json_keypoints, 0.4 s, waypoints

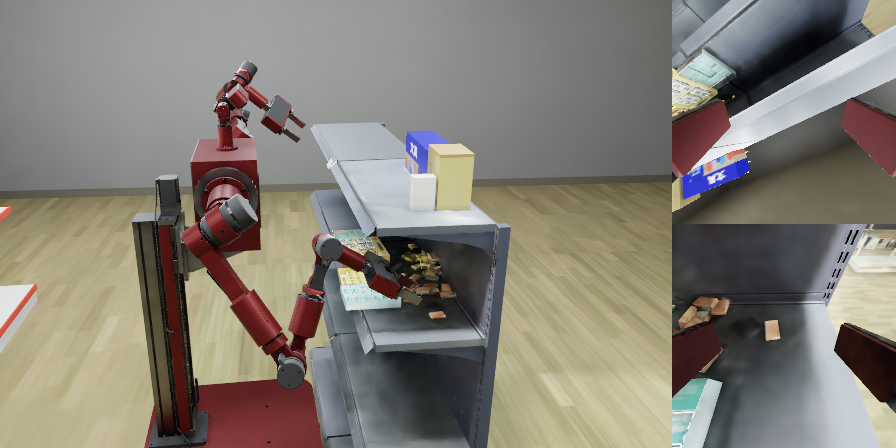R 494 -348 88, 85 -2 -53, -3 -100 -1, 91. L 259 497 371, 77 1 -64, 30 88 37, 92. Camera 82 -1767 818, 13 93 -34, 99 -14 0
{"right": {"points": [391.5, -346.1, 151.5, 495.2, -292.7, 89.0, 492.0, -404.1, 87.8]}, "left": {"points": [166.3, 495.9, 447.8, 275.0, 546.1, 391.4, 242.0, 447.6, 350.7]}}

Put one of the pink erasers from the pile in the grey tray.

{"right": {"points": [396.4, -187.0, 123.9, 498.9, -132.6, 60.4, 497.2, -244.2, 60.1]}, "left": {"points": [167.1, 497.8, 449.6, 275.9, 548.1, 393.4, 243.1, 449.5, 352.6]}}
